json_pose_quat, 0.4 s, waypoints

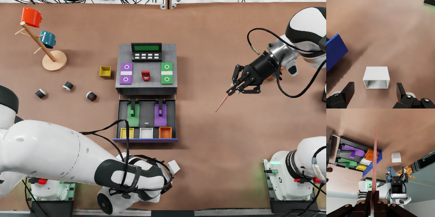R 237 -220 319, -38 68 -63, -87 -50 -1, 7. L -21 11 78, 33 -55 -77, -85 -52 0, 74. Camera -99 22 1033, 36 1 -93, 0 -100 -1
{"right": {"position": [0.237, -0.220, 0.319], "rotation": [0.220, -0.783, 0.452, 0.367], "gripper": 0.007}, "left": {"position": [-0.021, 0.011, 0.078], "rotation": [0.168, 0.821, -0.457, 0.298], "gripper": 0.074}}

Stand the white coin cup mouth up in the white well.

{"right": {"rotation": [0.219, -0.783, 0.452, 0.368], "gripper": 0.000}, "left": {"position": [-0.014, 0.001, 0.044], "rotation": [0.164, 0.823, -0.455, 0.298]}}
